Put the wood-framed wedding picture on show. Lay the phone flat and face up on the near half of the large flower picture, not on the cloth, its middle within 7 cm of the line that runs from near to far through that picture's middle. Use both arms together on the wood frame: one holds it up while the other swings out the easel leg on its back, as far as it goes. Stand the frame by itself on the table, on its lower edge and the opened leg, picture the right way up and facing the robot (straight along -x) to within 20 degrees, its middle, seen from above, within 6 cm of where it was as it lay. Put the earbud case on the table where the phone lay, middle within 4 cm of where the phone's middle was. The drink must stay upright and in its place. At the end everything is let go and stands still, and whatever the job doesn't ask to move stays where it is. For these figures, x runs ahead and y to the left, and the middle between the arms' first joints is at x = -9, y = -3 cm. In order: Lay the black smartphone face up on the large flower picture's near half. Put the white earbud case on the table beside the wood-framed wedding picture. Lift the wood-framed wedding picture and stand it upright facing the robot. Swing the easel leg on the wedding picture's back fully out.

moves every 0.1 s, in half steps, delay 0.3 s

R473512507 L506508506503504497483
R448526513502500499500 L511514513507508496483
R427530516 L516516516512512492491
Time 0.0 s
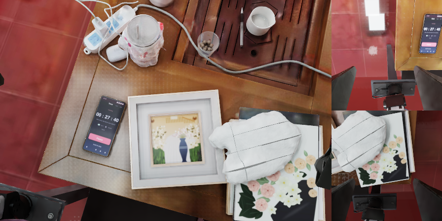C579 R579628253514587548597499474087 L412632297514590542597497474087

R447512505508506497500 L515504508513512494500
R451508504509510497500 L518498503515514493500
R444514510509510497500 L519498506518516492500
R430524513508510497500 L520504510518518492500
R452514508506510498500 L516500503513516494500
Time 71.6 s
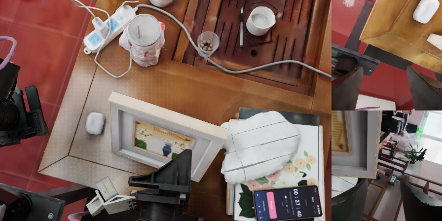C579 R510636258510538592499408539048 L426662271501599512596496527066

hold
hold
hold
hold
hold
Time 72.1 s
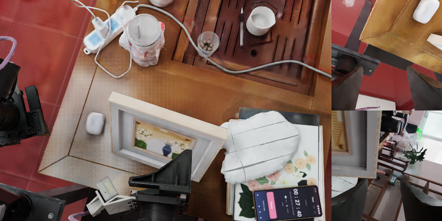C579 R510635258510538592499408539048 L426662271501599512596496527066

hold
hold
hold
hold
hold
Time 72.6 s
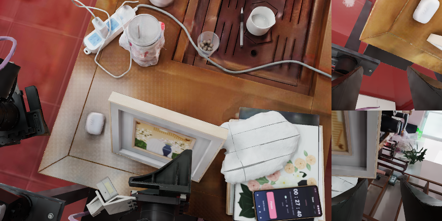C579 R510635258510538592499408539048 L426662271501599512596496527066

hold
hold
hold
hold
hold
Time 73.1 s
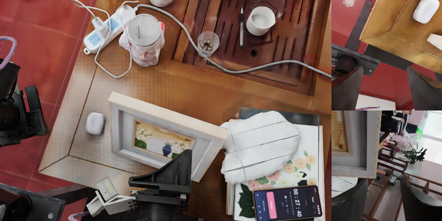C579 R510635258510538592499408539048 L426662271501599512596496527066

done
